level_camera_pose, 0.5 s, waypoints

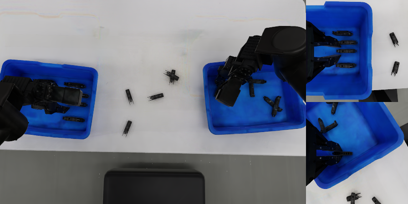R 245 833 187, -4 100 -7, -89 0 46, 14. L -302 832 118, 9 100 0, -11 1 -99, 26. Camera 851, 0 99 14, 100 0 0
R561708297496600493411500546014 L424708280509600500489501401026

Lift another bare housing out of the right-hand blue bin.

R561708297496600493411500545000 L425708280509600500489501401017
